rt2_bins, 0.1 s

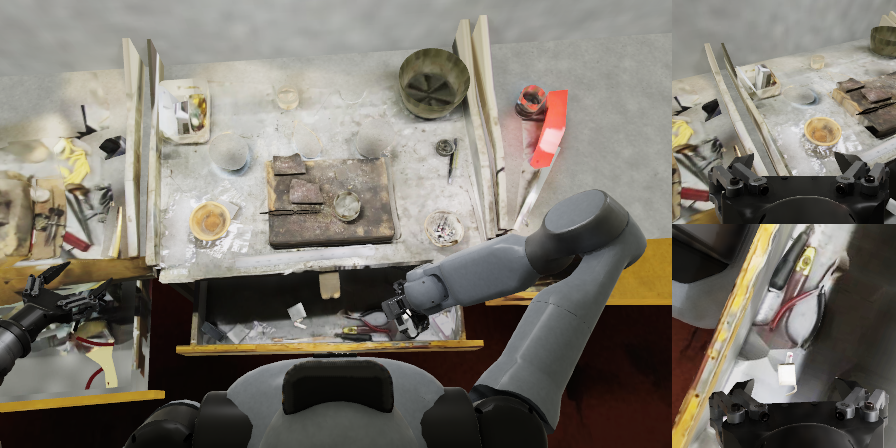R 279 -191 -154, 6 3 -100, 90 42 6, 90. L 294 450 235, 74 -31 -60, -37 -93 2, 90. Camera 44 2 1150, 34 -1 -94, -3 -100 0

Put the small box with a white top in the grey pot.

0 128 128 128 128 128 128 0 128 128 128 128 128 128 0
